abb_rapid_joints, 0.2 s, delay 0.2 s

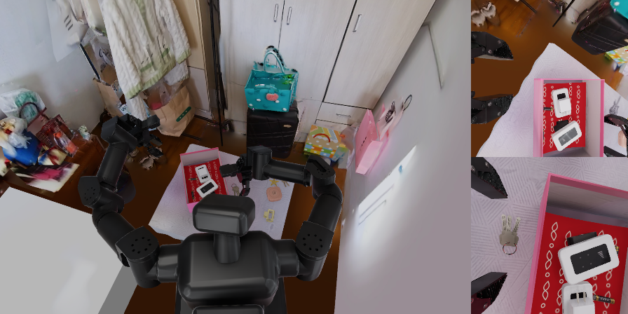R joints -79 -31 97 -93 -19 38 55, 444 -40 25, -9 26 -96, 95 32 0, 81. L joints -71 45 -57 -61 3 22 -86, 587 316 170, 8 -42 -90, -98 -19 0, 25. Camera -184 -10 1304, 53 -2 -84, -3 -100 1
T_ROB_R: MoveAbsJ [-78.6,-30.9,97.3,-93.4,-19.0,37.6,55.5], vmax, fine, tool0;
T_ROB_R: g_MoveTo 80.7;
T_ROB_L: MoveAbsJ [-71.4,44.6,-57.4,-61.4,2.9,22.0,-85.5], vmax, fine, tool0;
T_ROB_L: g_MoveTo 25.4;

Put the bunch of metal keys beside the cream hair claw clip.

T_ROB_R: MoveAbsJ [-77.2,-29.8,97.7,-91.5,-18.5,36.7,54.4], vmax, fine, tool0;
T_ROB_R: g_MoveTo 82.4;
T_ROB_L: g_MoveTo 26.3;
